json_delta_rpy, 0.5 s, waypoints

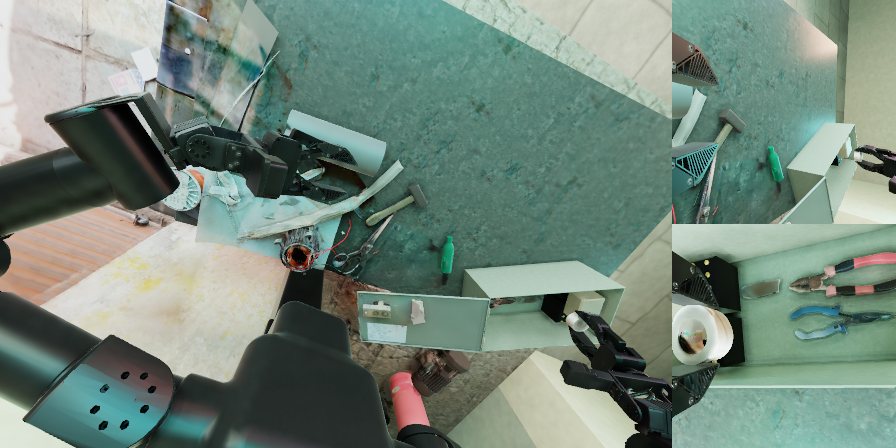R 257 -680 204, 13 -20 -97, 89 46 3, 50. L 334 91 271, 10 -86 -50, -99 -12 0, 52. Camera 408 148 750, -33 -16 -93, 45 -90 0

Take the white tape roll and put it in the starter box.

{"right": {"position": {"x": 2.1, "y": -26.7, "z": -118.8}, "rotation": {"roll": -0.6, "pitch": 0.5, "yaw": 0.9}, "grip": 0.07}, "left": {"position": {"x": 0.5, "y": 0.4, "z": 1.0}, "rotation": {"roll": 0.1, "pitch": -0.1, "yaw": -0.1}}}
